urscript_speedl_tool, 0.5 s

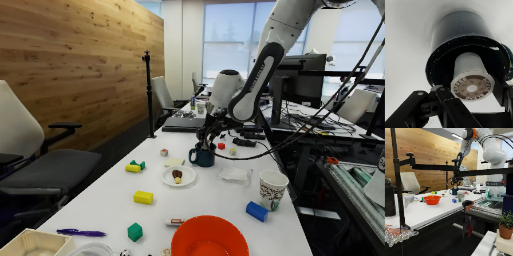R 68 349 803, -19 94 29, -85 -1 -53, 51. Camera 460, 0 33 95, 100 -1 0

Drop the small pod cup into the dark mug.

speedl(in_tool([-0.003, 0.001, -0.005, 0.02, 0.01, -0.01]), a=5)
rq_move(69)
